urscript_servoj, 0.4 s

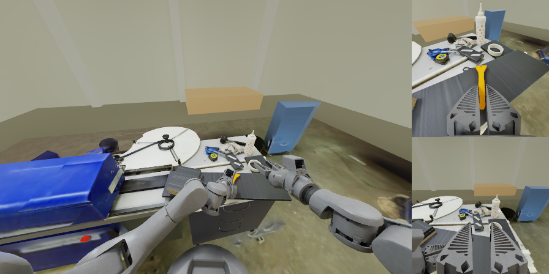R joints -94 -30 24 -157 48 -47 -14, 473 -247 243, 89 16 -42, 17 -99 0, 54. L joints 42 16 46 -120 -54 60 50, 473 -117 64, 62 -35 -70, -49 -87 0, 19. Base. Camera 55 23 682, 82 2 -57, 3 -100 1
servoj([-1.6371, -0.5190, 0.4250, -2.7342, 0.8347, -0.8210, -0.2391]) # right
rq_move(140) # right
servoj([0.7367, 0.2764, 0.8091, -2.1023, -0.9365, 1.0559, 0.8642]) # left
rq_move(215) # left
set_base([0.000, 0.000, 0.0000])

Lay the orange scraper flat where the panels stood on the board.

rq_move(138) # right
servoj([0.7468, 0.2833, 0.8116, -2.0846, -0.8818, 1.0345, 0.8117]) # left
rq_move(170) # left
